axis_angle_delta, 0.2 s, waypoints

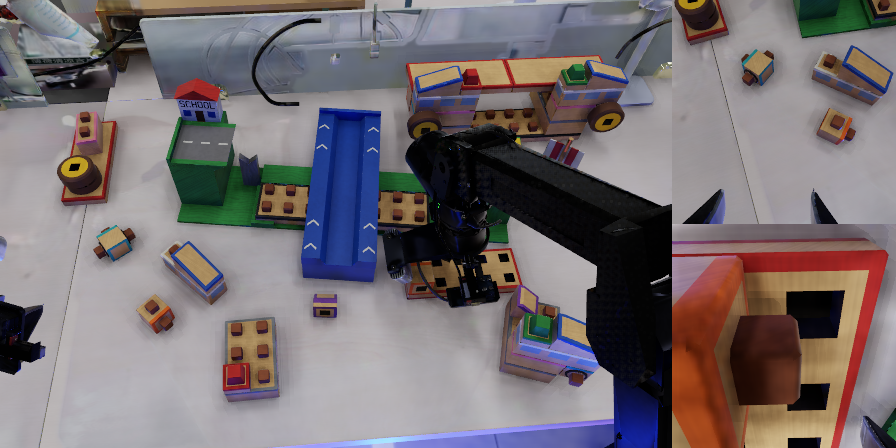R 388 -190 17, 1 -18 -98, 100 6 0, 86. L 258 315 176, 67 -19 -71, -26 -96 1, 42. Camera -2 0 710, 56 -2 -83, -2 -100 1

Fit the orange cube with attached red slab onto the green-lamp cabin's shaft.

right rotation: 0.44 0.20 0.87 0.5; gripper: 8.7
left position: -0.1 0.1 0.0; rotation: 0.83 0.34 -0.44 0.6; gripper: 4.4
